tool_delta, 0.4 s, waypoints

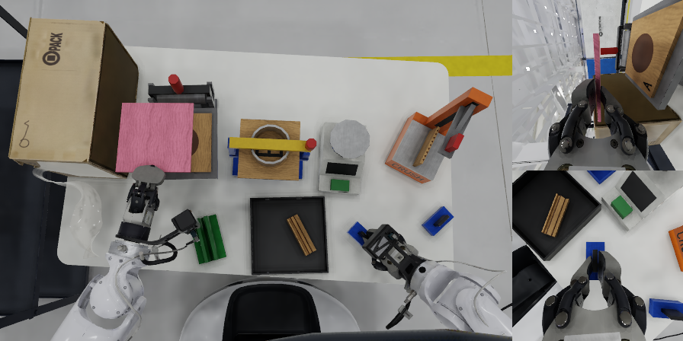R 260 905 -8, -52 70 49, 69 0 72, 8. L -209 761 129, 21 8 97, -1 100 -8, 6. Camera 983, 0 99 17, 100 0 0

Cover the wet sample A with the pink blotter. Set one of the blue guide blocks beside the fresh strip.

R500500500500500500492 L527557512497499499496
